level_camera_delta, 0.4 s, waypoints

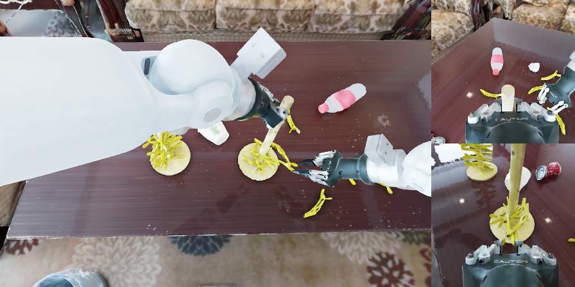R 235 601 225, -56 77 30, 46 0 89, 23. L 153 409 287, 61 70 37, 51 1 -86, 21. Camera 707, 1 89 45, 100 -1 0

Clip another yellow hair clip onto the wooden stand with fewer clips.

R466500520500500500489 L499502499499500501488
